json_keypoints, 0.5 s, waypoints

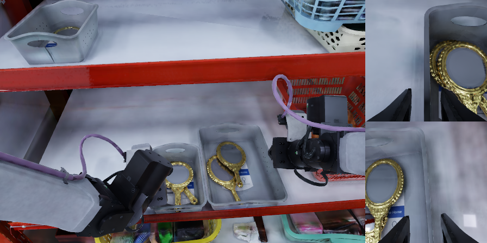R 329 -216 96, 64 16 -75, 9 -99 -13, 29. L 261 98 59, 74 -3 -67, 10 -98 14, 27. Camera -81 -11 566, 74 5 -67, 5 -100 -3
{"right": {"points": [252.1, -234.9, 185.9, 326.8, -191.6, 99.1, 331.4, -240.3, 92.7]}, "left": {"points": [172.4, 101.6, 139.7, 263.5, 75.2, 62.5, 259.0, 121.7, 55.7]}}

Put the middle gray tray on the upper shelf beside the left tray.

{"right": {"points": [251.9, -234.7, 185.7, 326.7, -191.3, 98.8, 331.2, -240.4, 92.4]}, "left": {"points": [174.9, 101.7, 130.7, 266.5, 74.7, 54.2, 262.0, 121.6, 47.1]}}
